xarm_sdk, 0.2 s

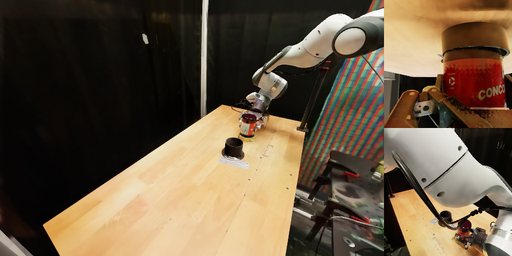R 585 -82 60, -1 88 -47, -100 -1 0, 77. Camera 350 660 472, 56 -67 -49, -77 -64 -1
arm.set_servo_cartesian([585.3, -82.1, 59.6, 179.8, 61.8, -89.7])
arm.set_gripper_position(733)

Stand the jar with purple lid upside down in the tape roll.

arm.set_servo_cartesian([583.8, -82.5, 52.9, 179.1, 61.4, -90.8])
arm.set_gripper_position(846)
